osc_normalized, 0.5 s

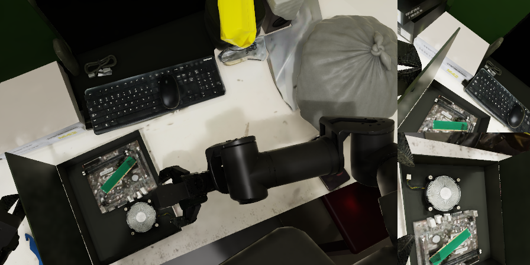R 262 81 133, 9 57 -81, 99 -16 0, 95. L 413 354 307, 60 -23 -76, -74 -52 -43, 0. Camera 198 3 1117, 19 -10 -98, -47 -88 0

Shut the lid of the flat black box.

[0.009, -0.595, 0.100, 0.000, 0.000, 0.000, -1.00, -0.033, -0.696, -0.202, 0.007, 0.200, 0.005, 1.00]
